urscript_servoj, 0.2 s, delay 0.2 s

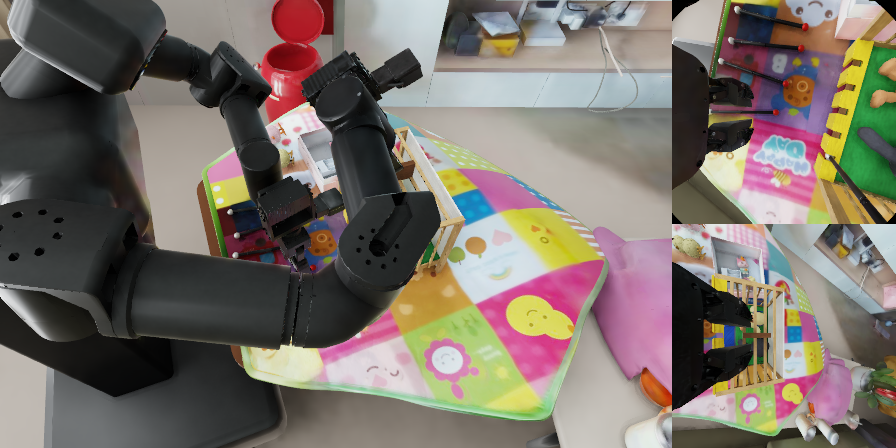R joints -85 -23 84 -105 -141 8 -89, 494 21 302, 51 -2 -86, -3 -100 0, 33. L joints -51 26 -92 -113 135 -12 87, 258 -21 65, 0 0 -100, 21 -98 0, 24. Camera 189 -481 915, 19 53 -83, 94 -34 0
servoj([-1.4780, -0.4023, 1.4705, -1.8268, -2.4570, 0.1376, -1.5586]) # right
rq_move(153) # right
servoj([-0.8985, 0.4482, -1.6068, -1.9725, 2.3585, -0.2122, 1.5105]) # left
rq_move(180) # left

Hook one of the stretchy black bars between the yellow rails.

servoj([-1.4907, -0.3890, 1.5362, -1.7620, -2.4551, 0.1331, -1.4741]) # right
rq_move(148) # right
servoj([-0.8834, 0.4390, -1.6348, -1.9090, 2.3415, -0.1922, 1.4551]) # left
